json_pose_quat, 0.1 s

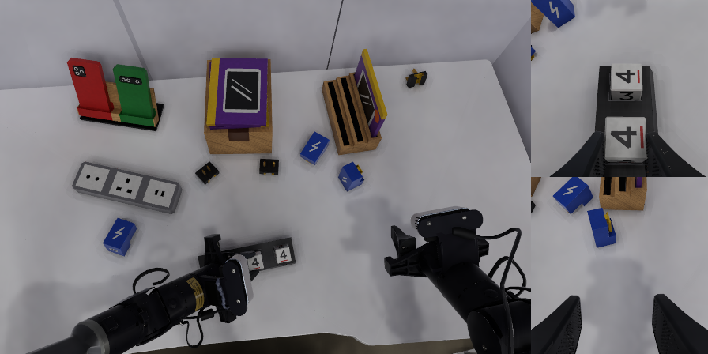R 247 -275 166, 69 9 -72, 12 -99 -1, 47. L 234 -15 55, 40 -66 -64, -89 -12 -43, 25. Camera 100 -34 799, 37 -3 -93, -7 -100 0
{"right": {"position": [0.247, -0.275, 0.166], "rotation": [0.028, -0.925, -0.054, -0.375], "gripper": 0.047}, "left": {"position": [0.234, -0.015, 0.055], "rotation": [0.092, 0.623, -0.656, 0.416], "gripper": 0.025}}

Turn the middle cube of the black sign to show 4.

{"right": {"gripper": 0.048}, "left": {"position": [0.236, -0.015, 0.049], "rotation": [0.090, 0.626, -0.656, 0.412], "gripper": 0.014}}
